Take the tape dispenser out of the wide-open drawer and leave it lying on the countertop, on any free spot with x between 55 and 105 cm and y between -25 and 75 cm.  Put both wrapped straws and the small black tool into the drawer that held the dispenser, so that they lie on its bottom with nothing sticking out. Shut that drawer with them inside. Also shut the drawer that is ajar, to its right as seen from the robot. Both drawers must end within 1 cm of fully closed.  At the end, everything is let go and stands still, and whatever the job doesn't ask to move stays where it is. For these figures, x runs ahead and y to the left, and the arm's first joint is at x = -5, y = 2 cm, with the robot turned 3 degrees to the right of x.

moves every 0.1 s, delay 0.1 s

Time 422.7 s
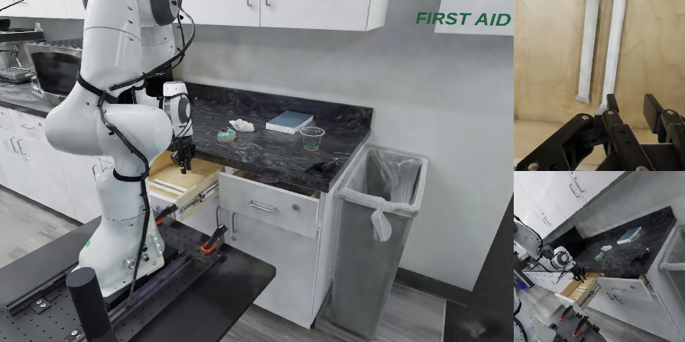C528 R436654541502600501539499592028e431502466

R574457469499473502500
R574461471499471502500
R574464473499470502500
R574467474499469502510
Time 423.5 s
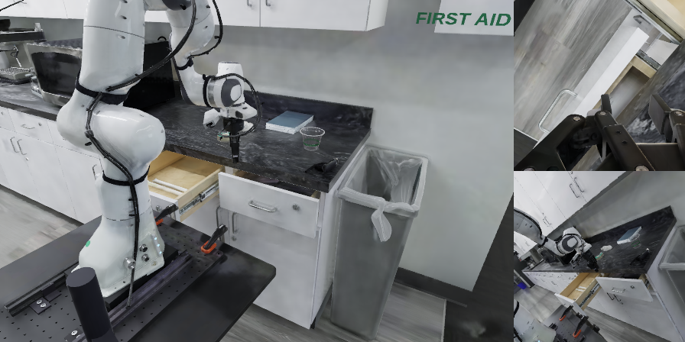C528 R490635528502600499483501599043e448493449

R576476484500469503500
R576478485500470503500
R577481487500471503500
R578486489500472503500
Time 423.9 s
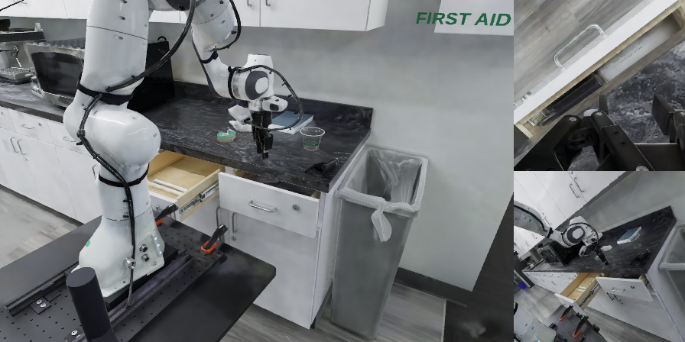C528 R512629522503600499459502591044e454494446

R579490491500473504500
R580493492501476504500
R581494493501478504500
R577497495501482504500
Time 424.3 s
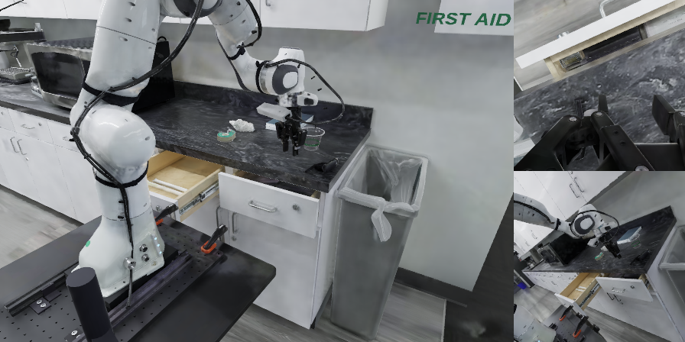C528 R540624515503600498437504577044e464498445

R573498497502486504500
R563501500502490504500
R554503502502493504500
R540507504502495504500
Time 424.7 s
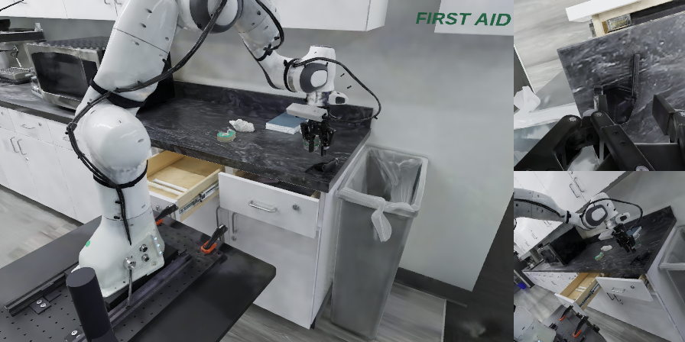C528 R559623512503600497430504571044e473505446

R530509505503497504500
R517507507503497504500
R508504507503497503500
R502501506503497503500
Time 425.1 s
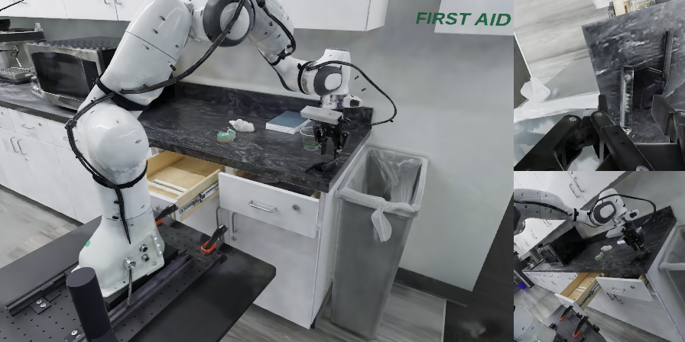C528 R569626511502600497429504570044e479511447

R499499505503498503500
R498498505503498503500
R497498504503498503500
R498499503502498503500
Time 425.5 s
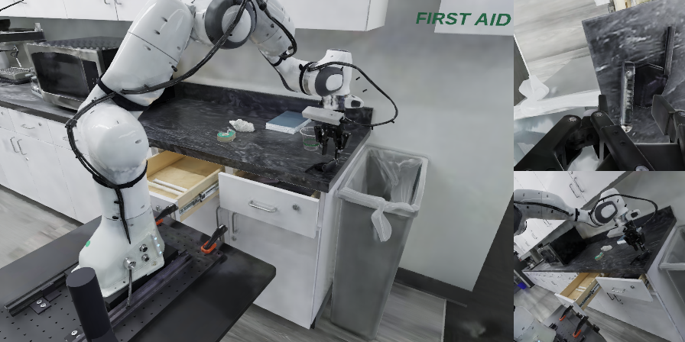C528 R569625512502600498429503570044e479511447

hold
hold
hold
hold
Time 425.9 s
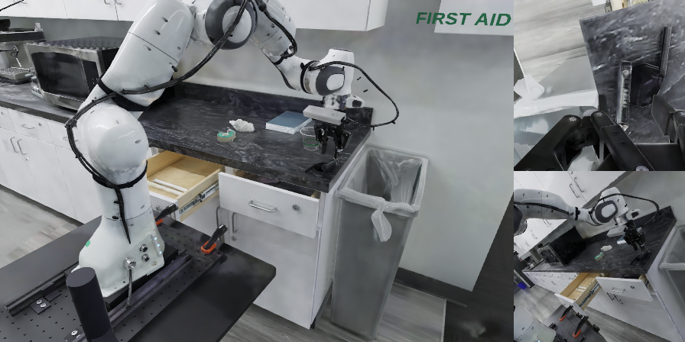C528 R568625512500600499427500569044e480512447

hold
hold
hold
hold
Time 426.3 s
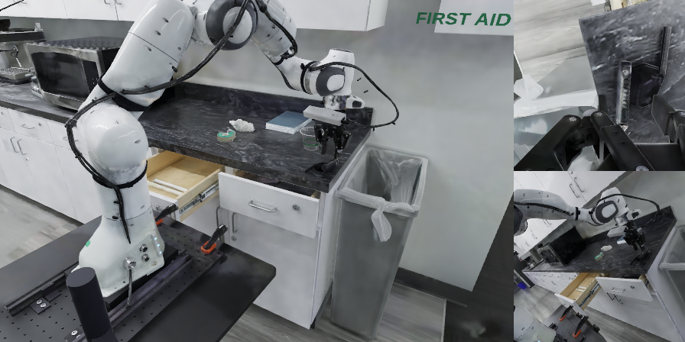C528 R568626513499600500427500569044e480512447

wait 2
R501513501
R503526503
R502532502
R503534503
R503524502
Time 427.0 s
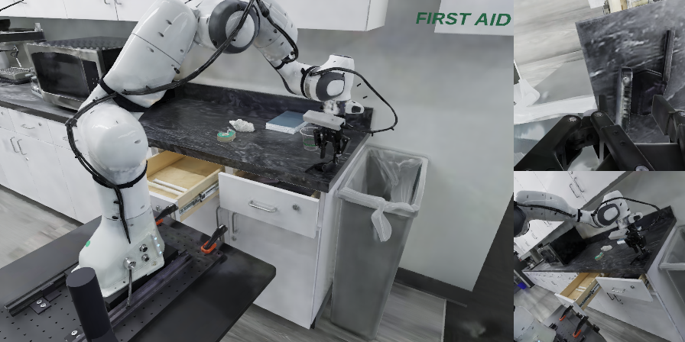C528 R567632512497600499427499569044e481515448

R503513502
R504504502
R504499502501500497500
R504498502501500497460
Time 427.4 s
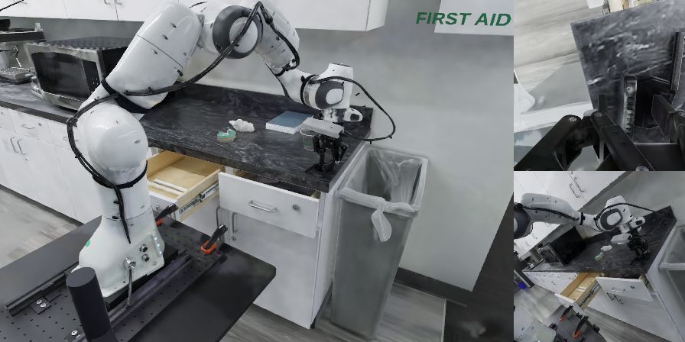C528 R567636512497600499427499569044e483517449

R504499501501500497460
R503499501501500497460
R502500500501500498469
R500500499500500499479
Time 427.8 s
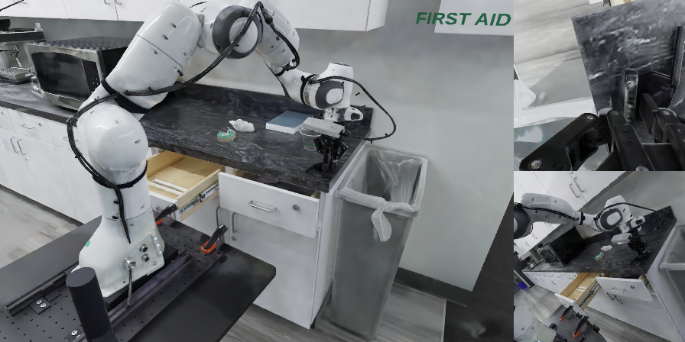C528 R568635513499600500427499569012e483517449

R498501498500500499488
R498501497499500499489
R498501497499500500489
R498501497
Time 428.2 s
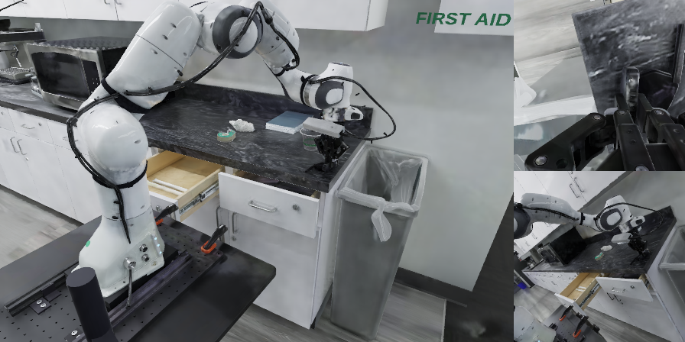C528 R569635514499600500427499569012e483516449

R498501497
R498501497
R498501497
R490487498
R481472499
R456466503499498500490
R434461507500495500490
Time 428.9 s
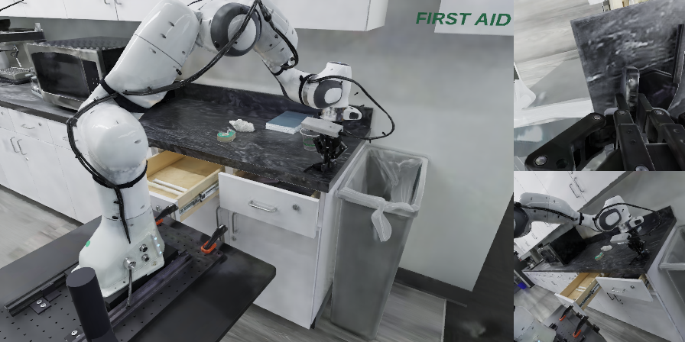C528 R565633513499600500427500568012e479512448

R414467509500488500490
R405473509501483499490
R403482506501478499490
R404487504501474498490
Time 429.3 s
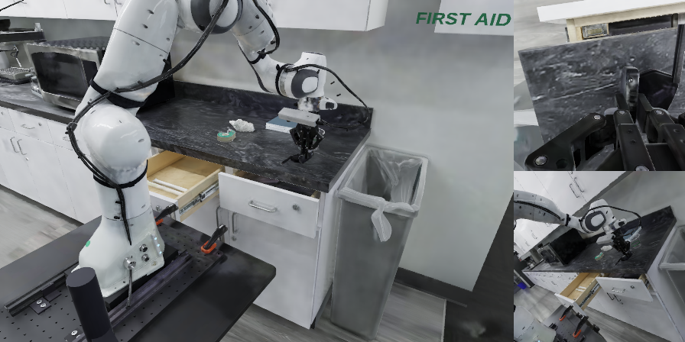C528 R543628517498600499419499559012e470503446

R407491503501470498490
R410493504501467498490
R412495506502465499490
R414496507502463499490
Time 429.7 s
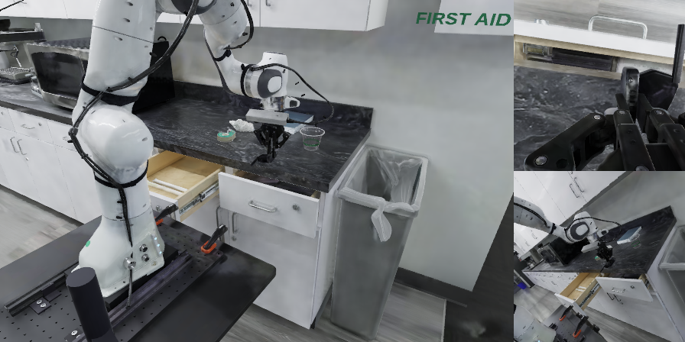C528 R513629519498600498406499533012e458494443

R416498509502462499490
R417500510502461498490
R418502512503461498490
R419504513503461499490
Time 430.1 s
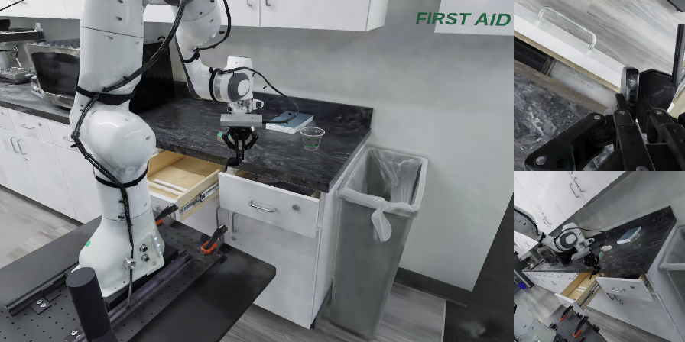C528 R485632521498600498400498495012e449490441

R420506514503461499490
R421508516503461499490
R421511518503463499490
R421514520503464499490
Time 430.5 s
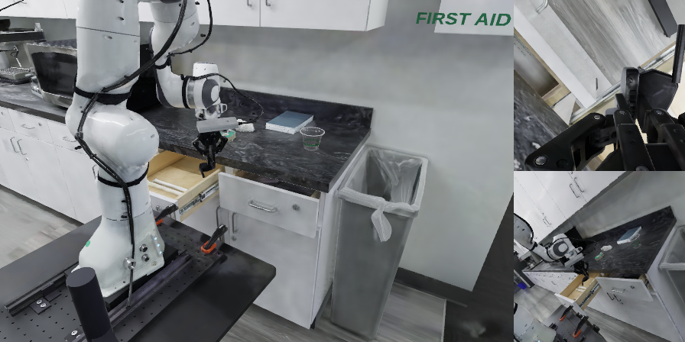C528 R458637522499600498410498457012e444489443

R421521522502466500490
R421527524502467501490
R423535526502471502490
R424541528502474502490
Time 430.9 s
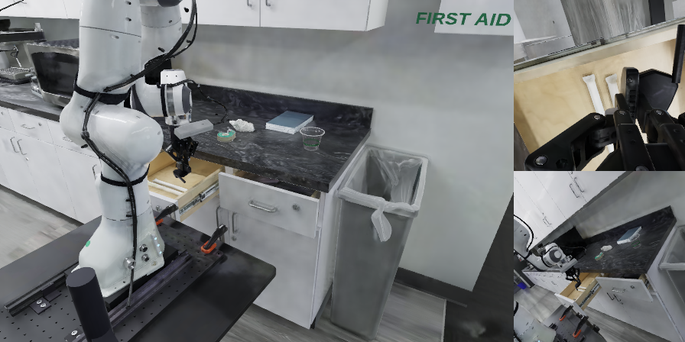C528 R433644523501600498431500428012e440491449

R432548532502481502490
R440554535501486502490
R456556535501492501490
R469556534501497501490
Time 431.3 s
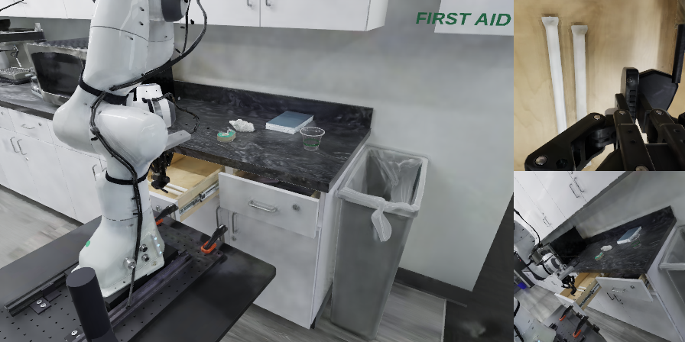C528 R411656524500600498449499414012e437499462

R484546532
R494535530
R500522529503502499490
R502514527503502499490
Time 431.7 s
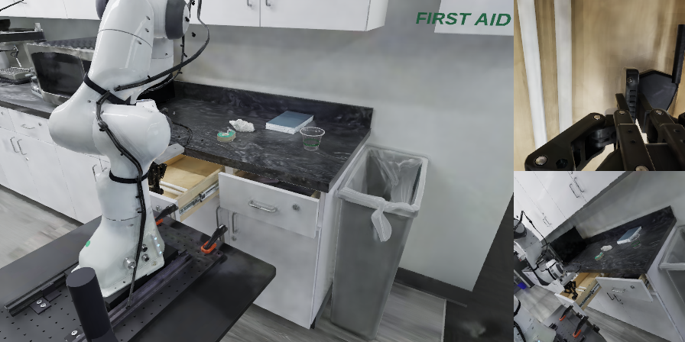C528 R405669526499600497452497413012e435509473

R502508526503502499490
R501505524503502499490
R502503521503502499517
R503503518503502499517
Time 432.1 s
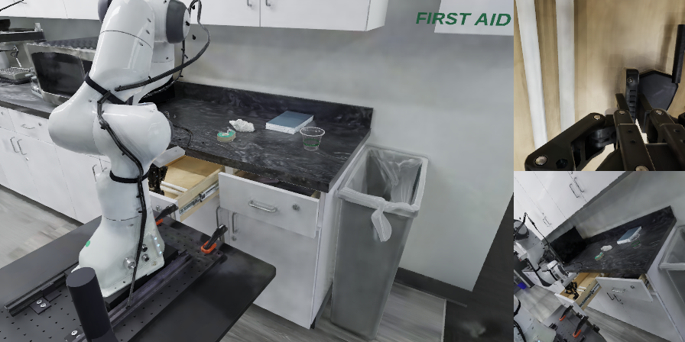C528 R405672527499600497451497413012e434511475

R503503518503502499517
R503502518502502499507
R502502517
R502502517
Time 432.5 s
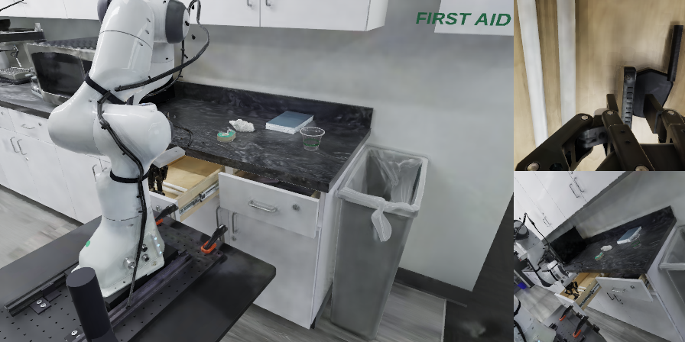C528 R405672527499600498451498413028e434511475

R502502517
R502502517
R502502516
R501502513
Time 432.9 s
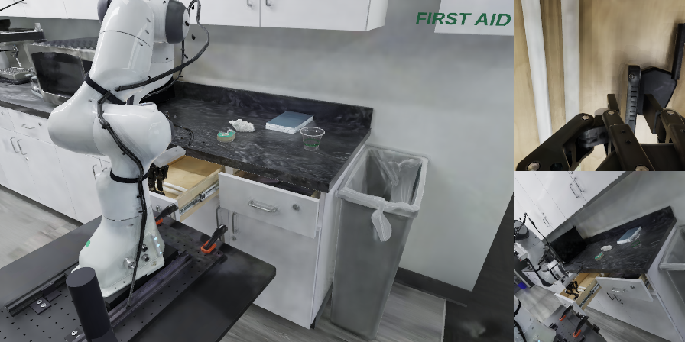C528 R405672529499600499450498413027e434512475

R500502508
R500502503
hold
R501500498
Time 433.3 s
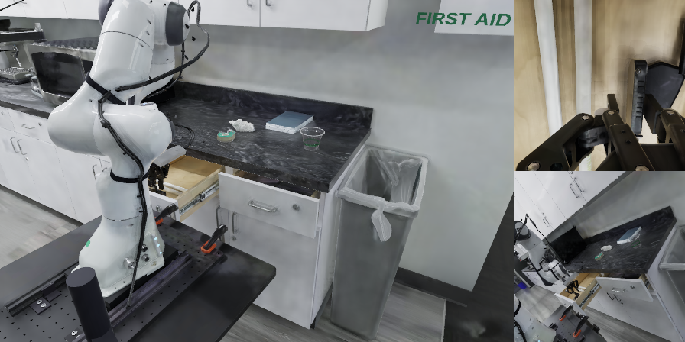C528 R405673532499600500450499414027e434513476

R502499498
R501498498
R501498498
R501498499
R501498499
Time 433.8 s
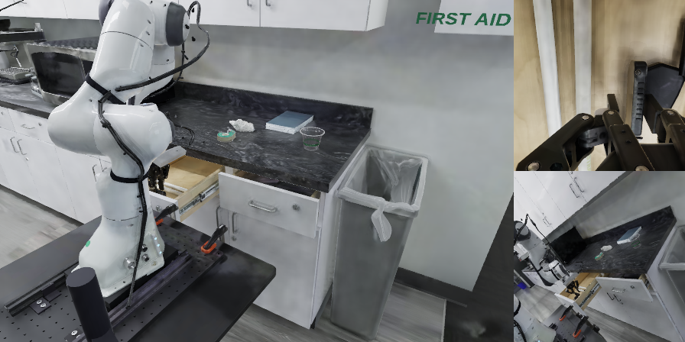C528 R405673531500600499450499414027e434513477

R500498499
R500498500
R500498500
R500498500
R500498500
R500498500
R500498500
R500498500
R500498499
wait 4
R499481498500501500500
R500463498500503500500
R499438497500517500500
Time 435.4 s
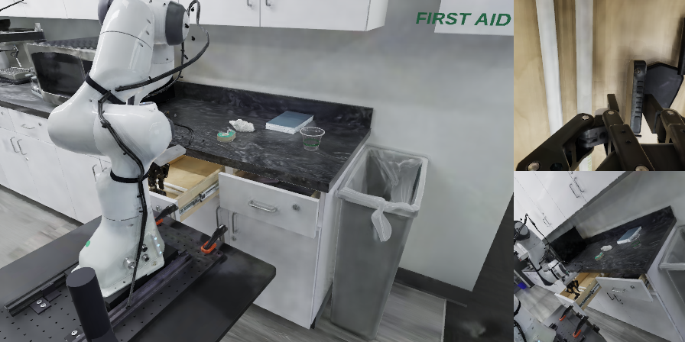C528 R405671532500600499450500414027e433511475

R501420494500530500500
R496421483500540500500
R490429471501545500500
R477450455501548499500
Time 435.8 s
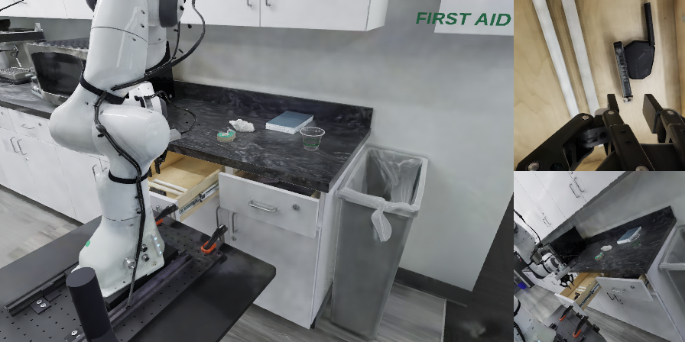C528 R403652532499600499427499431027e432500463

R468468443500549499500
R459483435500549500500
R452491432500550500500
R455503439502550500500
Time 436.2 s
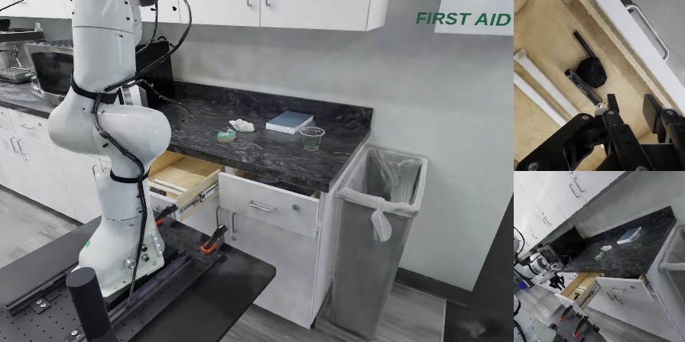C528 R390642514501600497402500479027e424490449

R459512448503550501500
R473531467503548501500
R486547483503546501500
R500549506503537501500
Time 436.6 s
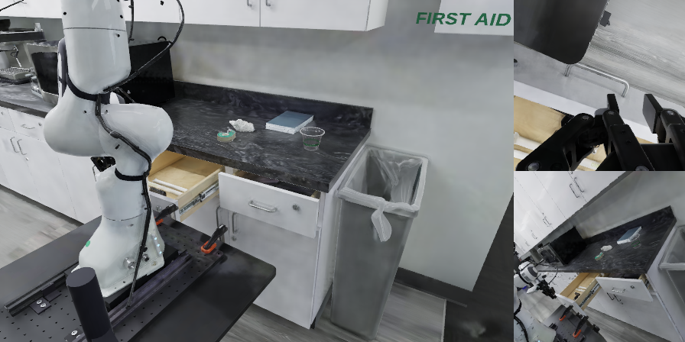C528 R380645500502600499402502522027e418488445

R507548521502528502500
R512535533502517502500
R514522541503509501500
R520513549505504500500
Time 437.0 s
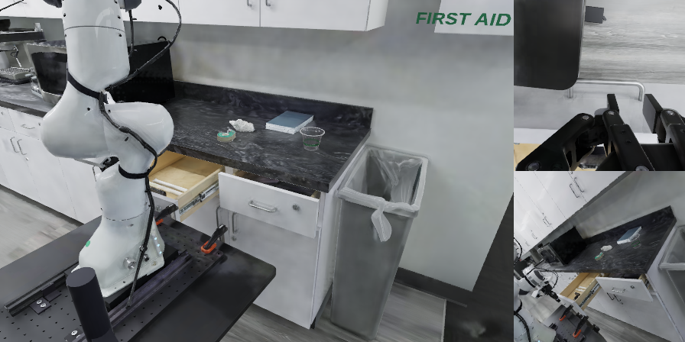C528 R383655502502600500412502548027e414493453

R527508554506502499500
R536507561507501498500
R545507568507500498500
R551508571507499498500
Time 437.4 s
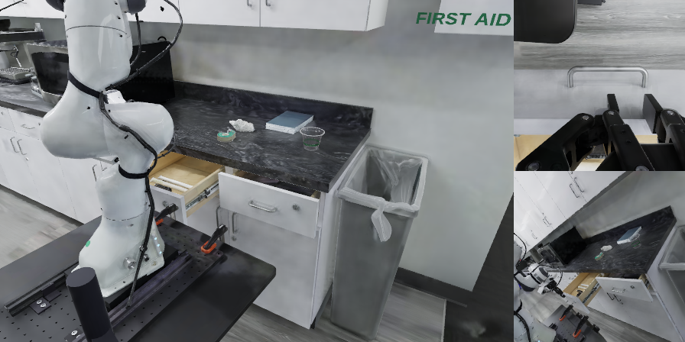C528 R392655516505600505414501551027e416496458

R554509572507498498500
R556511572507498497500
R557511571507498497500
R556512570507498497500
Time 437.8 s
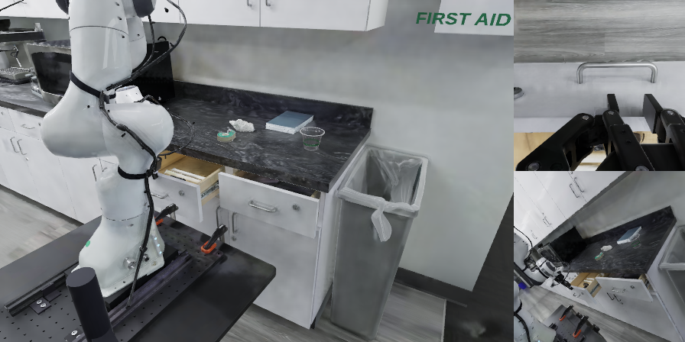C528 R406655533508599511414501552027e419499463

R555513570507498497500
R549513565506497497500
R544514560506497498500
R538514554505497498500
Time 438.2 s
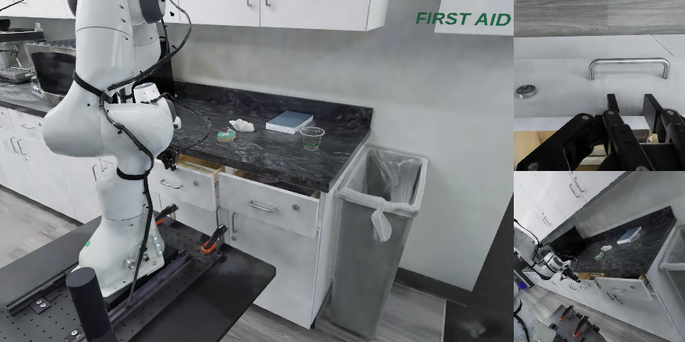C528 R419655548510598516414500552028e423503468

R535513550505497498500
R533512547504498498500
R531512544503498498500
R528512537502498499500
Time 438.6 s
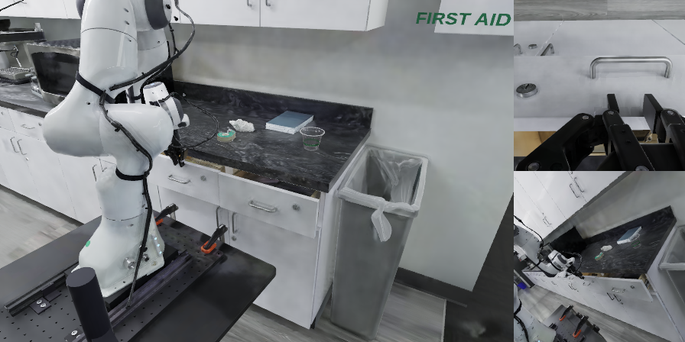C528 R424655556511598519414500551028e425506471

R523512531
R517512523
R511513516
R506514512
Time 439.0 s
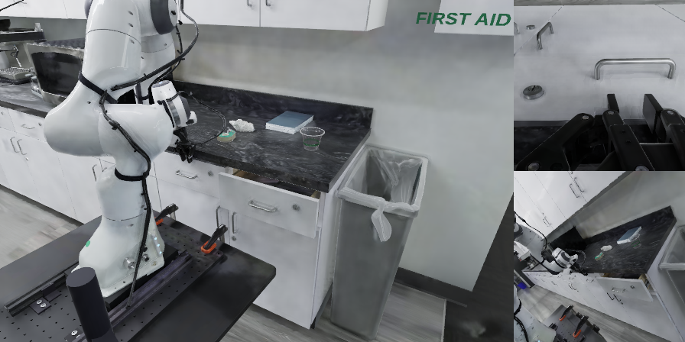C528 R430654564512597521414500551028e427509473

R505514510
R505513509
R505512509
R506512508
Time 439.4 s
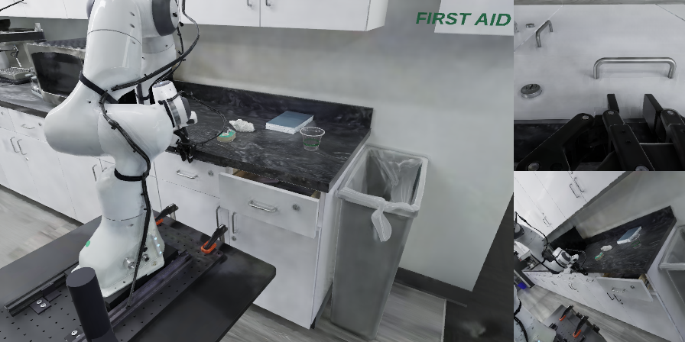C528 R430655565512597521414500551028e428510474

R506512508
R506512508
R506512508
R506511508
R505507507
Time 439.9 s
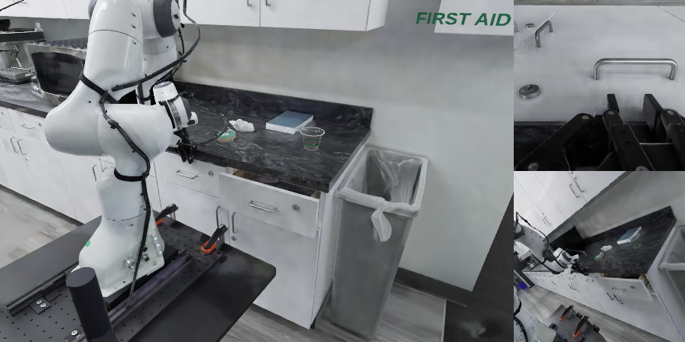C528 R431657565512597520413500550028e429511475

R504503507
R503499507
R503498507
R503498507
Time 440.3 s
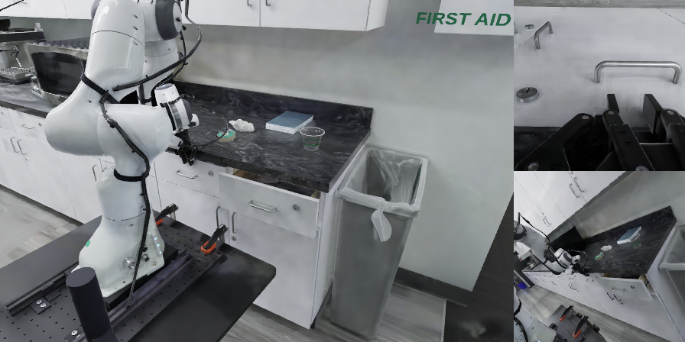C528 R431658565512597519413501549028e430512476

R501498489499501501500
R499499471497501503500
R511499446493501504500
R522498421490500506500
R535494407489500506500
R543488402490500506500
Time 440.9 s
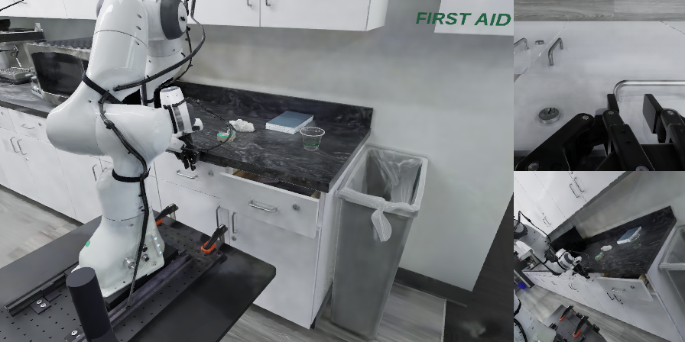C528 R435661555508599513414500550028e434510474

R552485407492499505500
R556485413494499504500
R561486422497499503500
R563488430
